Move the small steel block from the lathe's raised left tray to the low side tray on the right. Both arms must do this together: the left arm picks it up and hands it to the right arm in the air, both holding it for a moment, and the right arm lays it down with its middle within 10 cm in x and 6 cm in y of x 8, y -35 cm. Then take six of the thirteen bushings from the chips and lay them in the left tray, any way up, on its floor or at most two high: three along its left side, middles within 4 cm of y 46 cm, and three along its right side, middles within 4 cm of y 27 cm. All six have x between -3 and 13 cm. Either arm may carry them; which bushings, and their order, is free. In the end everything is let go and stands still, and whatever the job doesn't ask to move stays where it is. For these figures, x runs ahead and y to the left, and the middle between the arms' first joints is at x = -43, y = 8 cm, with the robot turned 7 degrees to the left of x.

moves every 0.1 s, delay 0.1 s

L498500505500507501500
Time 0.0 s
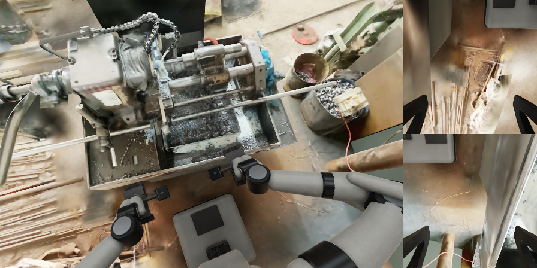C574 R532705276500600502465498594089e602618245 L446705243498600500536501407089e415618174

R502500502 L495498513501514502500
R502500502 L491497515501518503492
R501500502 L490496517502519503492
L492497516502519502492e504488503
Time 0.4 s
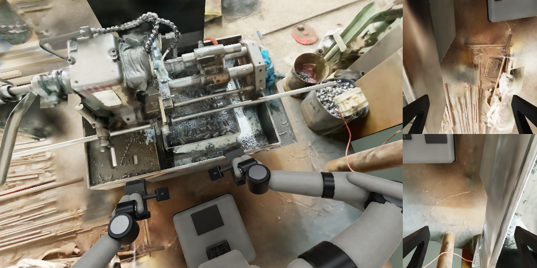C574 R532705276500600502465498594089e602618245 L444705247496600502517502402083e415617174

L491497516501518503500e504489505
L490494520502519503494
L493493523503520503500
L491496520502519503494
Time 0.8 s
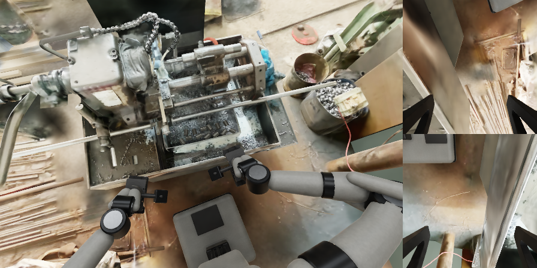C574 R532705276500600502465498594089e602618245 L442706252495600503490503401075e416614175

L492496520502519503500
L492495520502519503494
L492496519502519503500
L492497518502519503494
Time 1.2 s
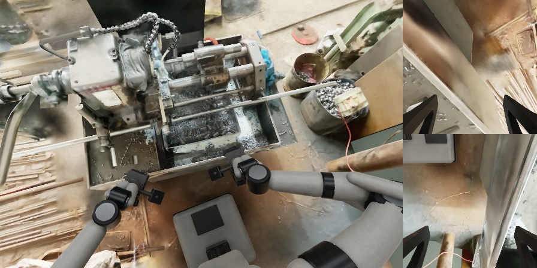C574 R532705276500600502465498594089e602618245 L439706259493599507463504407067e416615178

L493497519502519502500
L494497519502519502494
L495498520502519502500
L496500518502519502494
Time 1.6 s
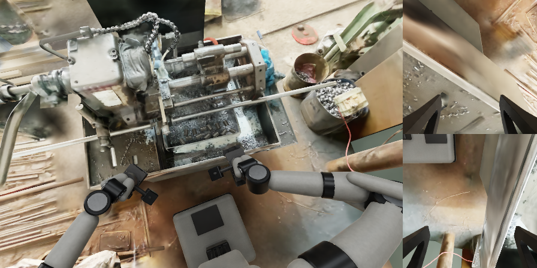C574 R532705276500600502465498594089e602618245 L436706264491599510439502421059e416616182

L496500519502519501500
L496499518502519501493
L496499518502519502500
L497500518502519502494
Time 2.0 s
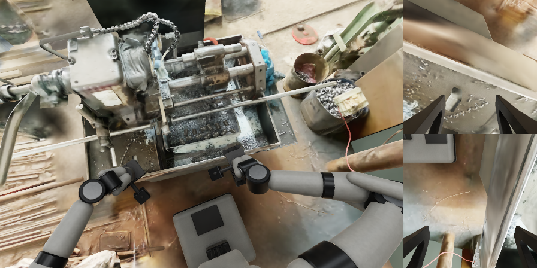C574 R532705276500600502465498594089e602618245 L433706270491599514419501441051e416619187

L497500518502519501500
L497500517502519501494
L498501516502518501500
L501500511501511500500
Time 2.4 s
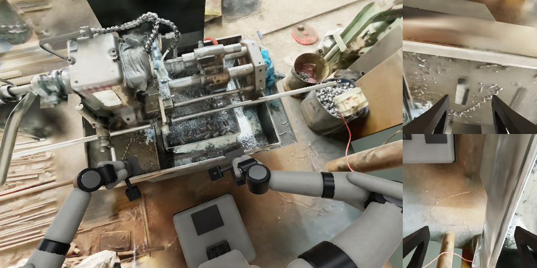C574 R532705276500600502465498594089e602618245 L431707276492598518406499465043e417622193

L501502508500505499500
L500502508501503499500
L499503509501503500500
L501503507
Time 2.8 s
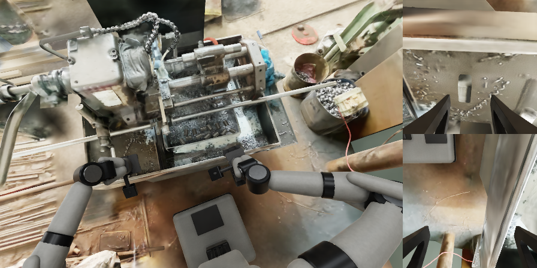C574 R532705276500600502465498594089e602618245 L430708279493598519404499472042e418625196

L501502508501502499500
L500501507
L499501507501502499500
L500500506
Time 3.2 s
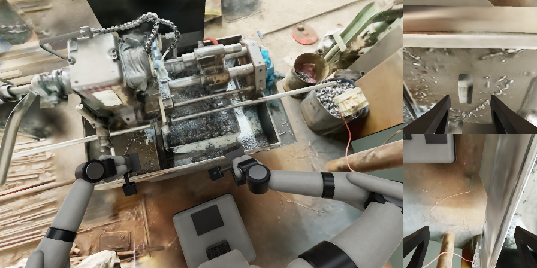C574 R532705276500600502465498594089e602618245 L430710281494598519403498476042e419627198

L501499504
L501498503
L501498503
L501498503
L500498502
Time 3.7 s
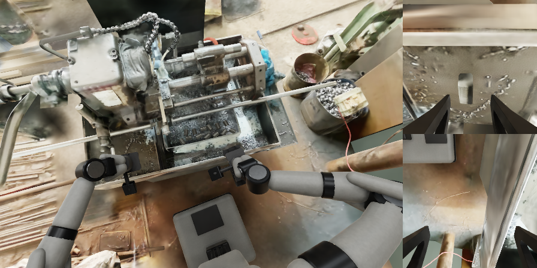C574 R532705276500600502465498594089e602618245 L430711282494598519403499477042e419627199

L500498501
hold
hold
L501503505500499500500
L502508510500498500500
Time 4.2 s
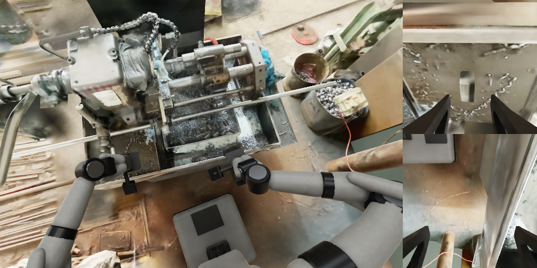C574 R532705276500600502465498594089e602618245 L430710283495598520403499476042e419628199

L503513509
L503516506
L500515504
L500512504
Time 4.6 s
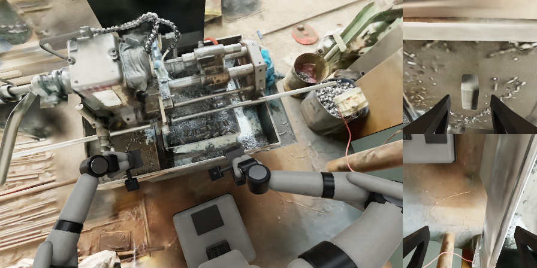C574 R532705276500600502465498594089e602618245 L430715285494598519403499476042e420631202

L501507503500500500460
L501503503500500500460
L499501501500499500473
L496501499500499500484
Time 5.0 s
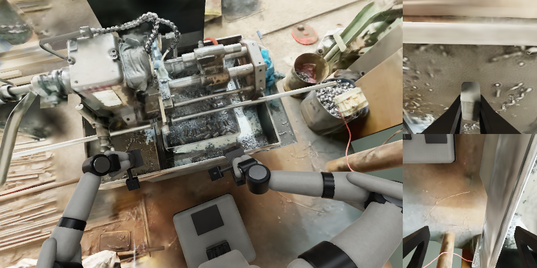C574 R532705276500600502465498594089e602618245 L430718286494598519403499475017e421633203

L497491497500499501484
L499481495500499500484
L501470496
L503464498502501501490
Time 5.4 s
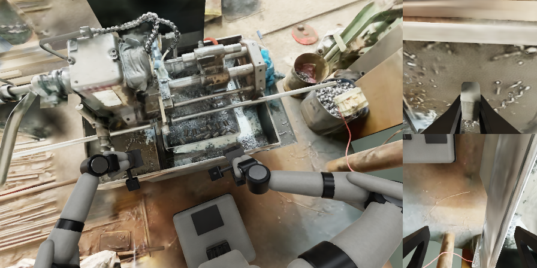C574 R532705276500600502465498594089e602618245 L430714285496598519404501474017e420631202

L503476499
L500490499
L499499498
L500501497
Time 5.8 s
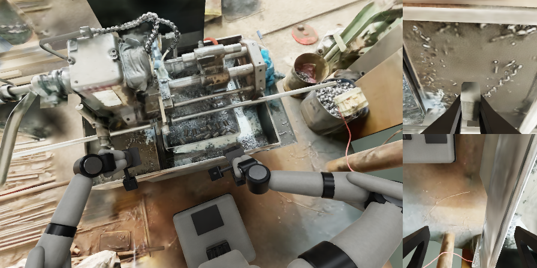C574 R532705276500600502465498594089e602618245 L431706285496598521403501475017e420626200

L500500497
L500500498
hold
hold
hold
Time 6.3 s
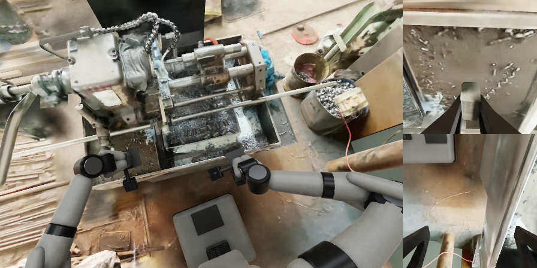C574 R532705276500600502465498594089e602618245 L431707285495598520403500475017e419626200

hold
R497496500499500504500 L513495499501501496490
R494491500498501507500 L526492497502501491490
R491486502497502511494 L534489497503500488490
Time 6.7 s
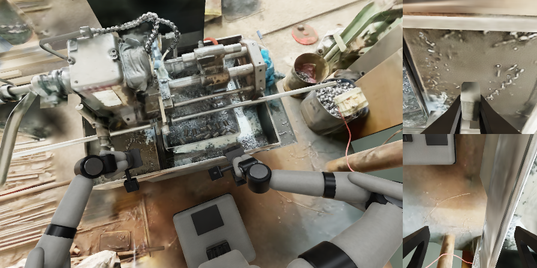C574 R531704276498600501465498594089e603617244 L434706284498598520403503475017e419626199

R488485498495501513494 L534489498503499488490
R488484499496501514493e505481488 L534489497503500488490
R489484500496501514500e503480488 L535489497504500487490
R489481504497502513494 L535490497504500487490
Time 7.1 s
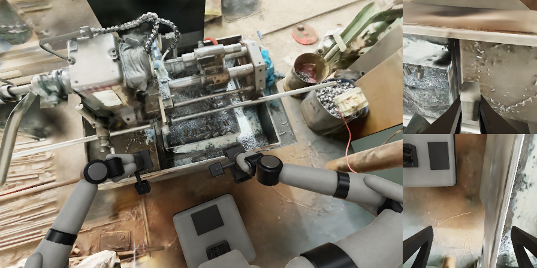C574 R526700275479598493467500594081e606613240 L448701283514596524405520476017e418624196

R489479509498503514500 L534492496503500487490
R488482503496502514495 L536494495502500487490
R491483504496503514500 L536494495502500487490
R490483504496503514494 L536493495503500487490
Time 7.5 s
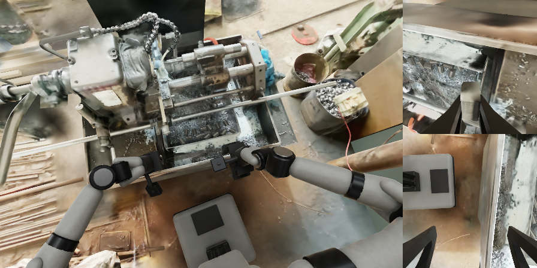C574 R521691276461591489469498595074e607609236 L462697282530591529410536478017e417624194

R490484503496503514500 L536493495503500486490
R490483504496502514494e500492494 L536493494502500486490
R490483503496502514500e499493495 L536493495502500487490
R489483504496502513494 L537492496503500487490
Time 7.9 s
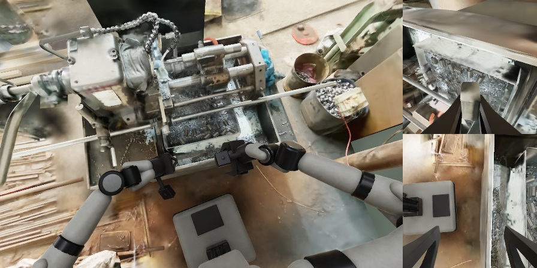C574 R518686277445582485472500596067e608607234 L475693280543584532416550480017e417626193

R484481503497502515500 L537492496503500486490
R492491503498502509500 L523497496501500491490
R494496502498502506500 L520497497501500492490
R491496501498501507500 L522495499502500491490
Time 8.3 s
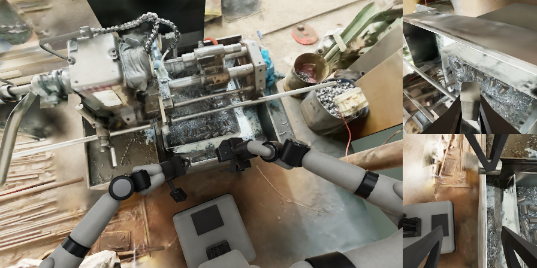C574 R513680278431570482475500597061e608606233 L487690279555576535425563482017e417629192

R490496501498501508500 L525494497502501491490
R493498500499501505500 L515498498501500494490
R493500499 L514498499501500495490
R491501499 L515497499501500495490
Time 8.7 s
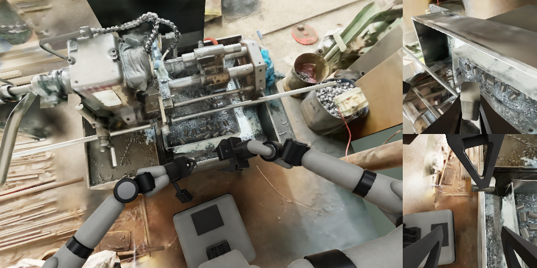C574 R511680278426565482476500597061e608607234 L493689278560571537430569482017e416631192

R490502498 L516497498501501494490
R492503498 L513497499501501495490
R494502499 L510499500501500496490
R494502499 L510498500501500496490
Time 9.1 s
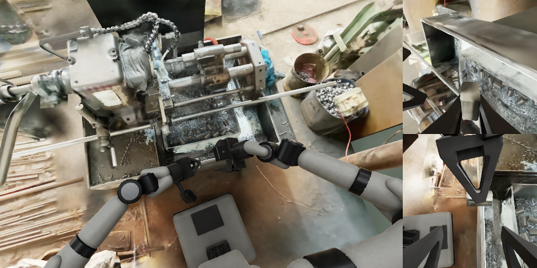C574 R508680278426564482476500597061e608609236 L496688278563568537433572483017e417632192

R495502499 L511498498501500496490
R495502498 L510498499501500496490
R495502499 L510498499501501496490
R496501499 L506500500
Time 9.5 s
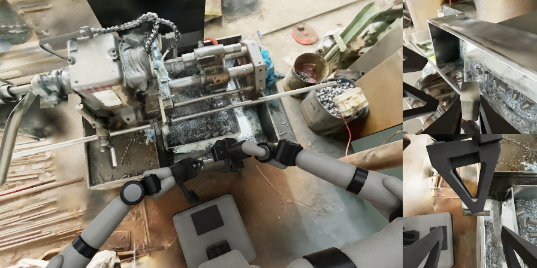C574 R507681277426564482476500597061e607609237 L499687277566565538435575484017e417633192

R497501498 L504500500
L503500501
L503500501
L503500501
L503500501
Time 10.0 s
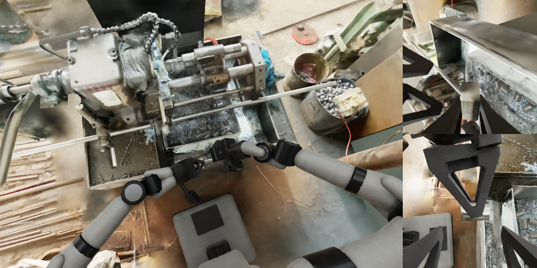C574 R506681277426564482476500597061e607610237 L500687277566565538436575484017e417633193

L501500501
hold
hold
hold
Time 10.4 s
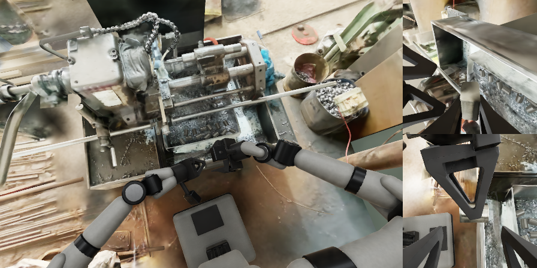C574 R506681277426564482477500597061e607610237 L501687277567564538437576484017e417634193

R494505499500500500495
R490509499500500500495
R489510498
R494506499
R497506501
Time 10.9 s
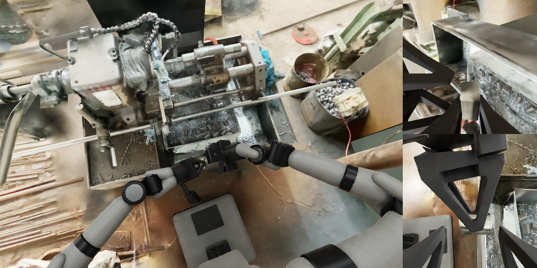C574 R502683276425564481476500597056e606613240 L501687277567564538437576484017e417634193

R497506501
R496506500
R497505500
R498506500
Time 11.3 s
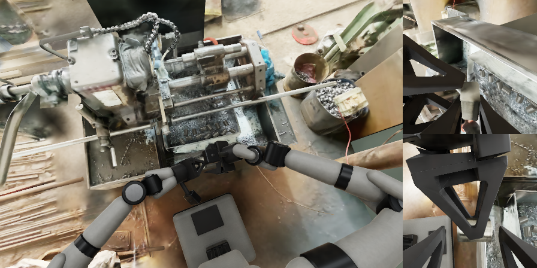C574 R500685276425564482476500597056e605614241 L501687277567564538437576484017e417634193

R498507500
R497506500
R499504500500500500465
R501503501500500499465
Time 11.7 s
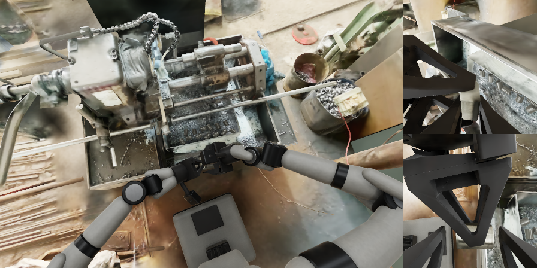C574 R499686276425564482476500597050e604616243 L501687277567564538437576484017e417634193

R502503502500500499477
R502502500500500500486
R502502501500500500486
R502502500499500499486
R502502500
R502501501
R502501501
R502501501
R501501501
R501502501
R502502501
R502501501
hold
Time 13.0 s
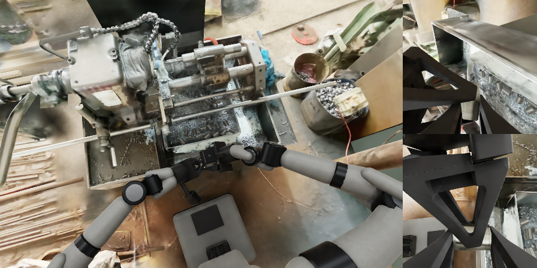C574 R499686276425564482476499597035e604616243 L501687277568563537437576484017e417634193

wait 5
L500500499500500500518
L499500499500500500518
L499500500500500500517
R494494497501498503490
R503487499503495500490 L494494496
